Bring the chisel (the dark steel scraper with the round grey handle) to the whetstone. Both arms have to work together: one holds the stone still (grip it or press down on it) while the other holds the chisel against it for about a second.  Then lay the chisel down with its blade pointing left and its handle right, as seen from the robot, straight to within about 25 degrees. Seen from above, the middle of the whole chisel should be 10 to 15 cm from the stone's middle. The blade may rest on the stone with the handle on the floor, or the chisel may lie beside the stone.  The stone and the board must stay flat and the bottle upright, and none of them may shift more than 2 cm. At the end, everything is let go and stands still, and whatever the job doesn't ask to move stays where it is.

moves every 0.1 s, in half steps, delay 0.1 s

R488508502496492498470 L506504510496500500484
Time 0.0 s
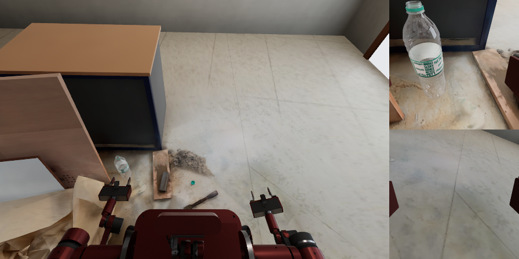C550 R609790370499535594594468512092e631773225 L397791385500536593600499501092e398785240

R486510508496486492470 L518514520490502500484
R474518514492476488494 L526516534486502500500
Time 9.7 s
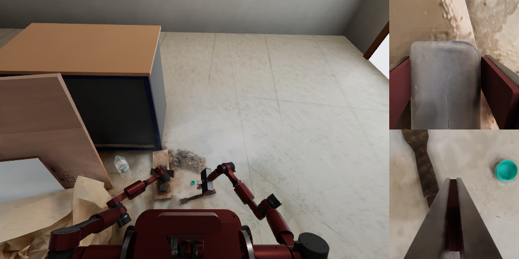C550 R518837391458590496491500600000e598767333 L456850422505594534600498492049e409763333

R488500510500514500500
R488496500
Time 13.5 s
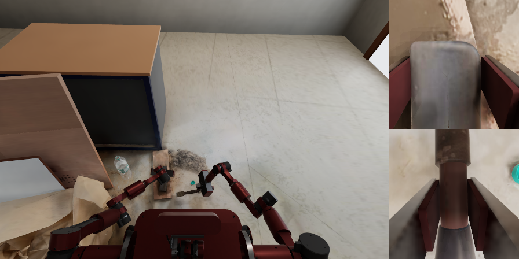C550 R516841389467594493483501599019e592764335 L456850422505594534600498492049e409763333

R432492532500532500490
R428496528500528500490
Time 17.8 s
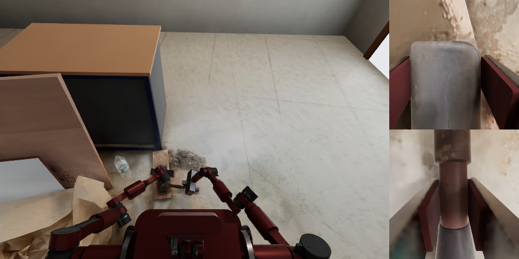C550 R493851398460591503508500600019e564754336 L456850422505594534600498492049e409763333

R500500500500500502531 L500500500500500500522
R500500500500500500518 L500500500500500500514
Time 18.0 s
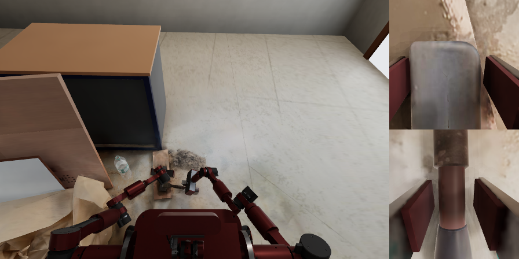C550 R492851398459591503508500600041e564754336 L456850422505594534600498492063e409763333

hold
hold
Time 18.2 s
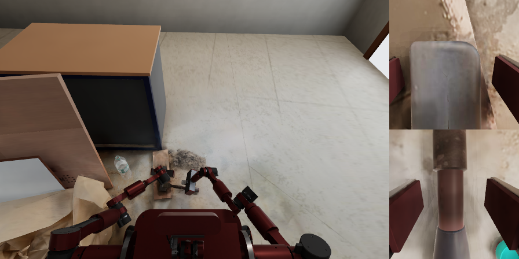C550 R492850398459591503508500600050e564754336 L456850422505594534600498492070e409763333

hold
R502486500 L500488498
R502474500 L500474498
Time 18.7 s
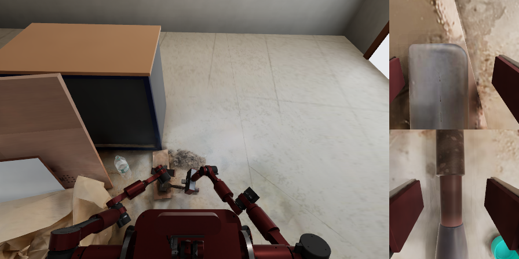C550 R492847398459591503508500600050e567756335 L457846421505594535600497492070e408763333

R510436500 L500436494
R512426500 L498424492
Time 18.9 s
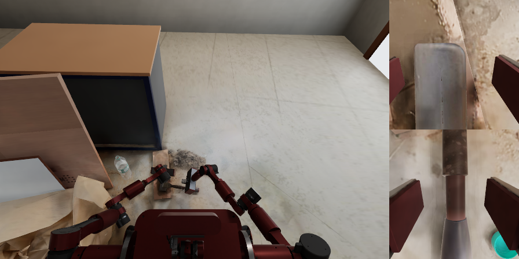C550 R492842397459591503508501600050e571757335 L457841420505594534600497492070e406763333

R512420500 L496418492
R510438500 L498436494
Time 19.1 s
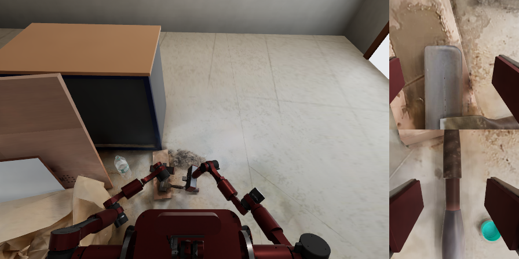C550 R493833398459591503508500600050e575758336 L457833420505594534600497492070e404763333

R508456500 L500454496
R504478500 L498478498e504502498
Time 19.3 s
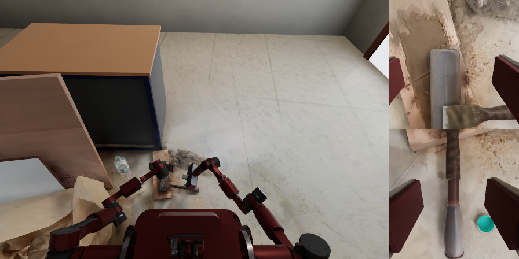C550 R494827397459591503508500600050e577759337 L457826419505594535600497492070e403762334

R502494502 Le506506494
hold
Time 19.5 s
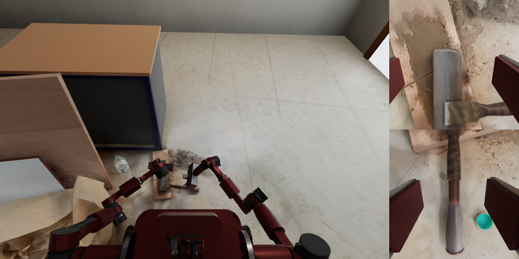C550 R494826397459591503507500600050e578759337 L456824419505594535600498492070e402762334

Re496504492
Re496504492
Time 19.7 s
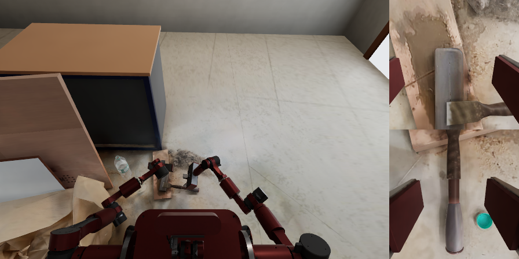C550 R495825398459591503508500600050e578759337 L456825419505594535600498493070e402762334

hold
hold
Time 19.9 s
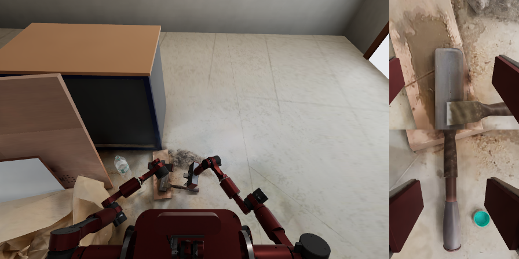C550 R495825398459591504508500600050e578759337 L456825419505594535600498493070e402762334

hold
hold
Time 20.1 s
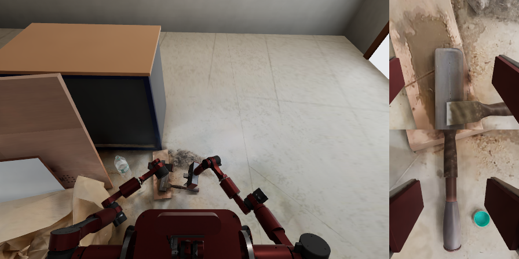C550 R495825398459591504508500600050e578759337 L456825419505594535600498493070e402762334

hold
hold
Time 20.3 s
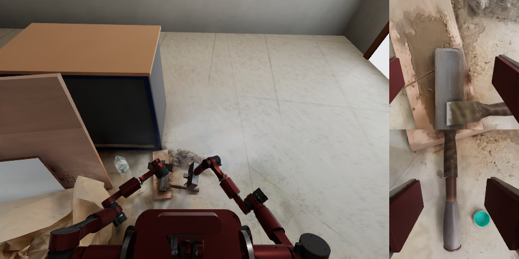C550 R495825398459591504508500600050e578759337 L456825419505594535600498493070e402762334

hold
hold
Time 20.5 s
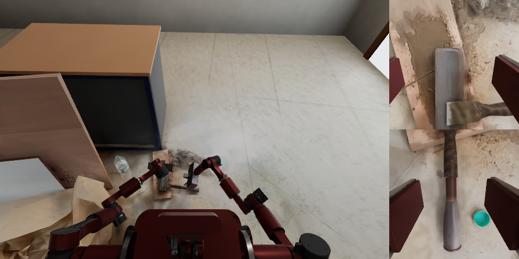C550 R495825398459591504508500600050e578759337 L456825419505594535600498493070e402762334

hold
hold
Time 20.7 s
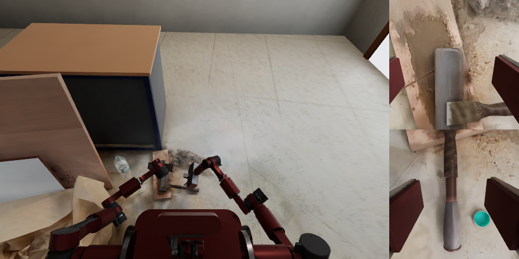C550 R495825398459591504508500600050e578759337 L456825419505594535600498493070e402762334

hold
hold
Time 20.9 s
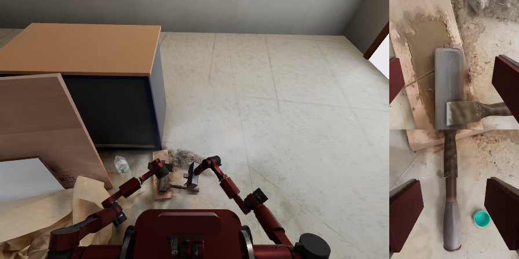C550 R495825398459591504508500600050e578759337 L456825419505594535600498493070e402762334

hold
hold
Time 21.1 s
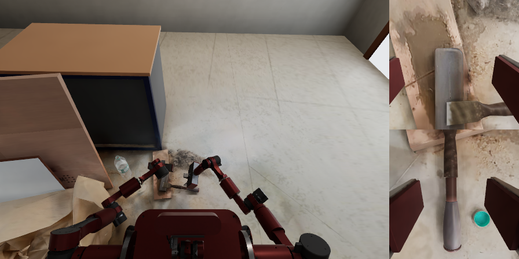C550 R495825398459591504508500600050e578759337 L456825419505594535600498493070e402762334

done
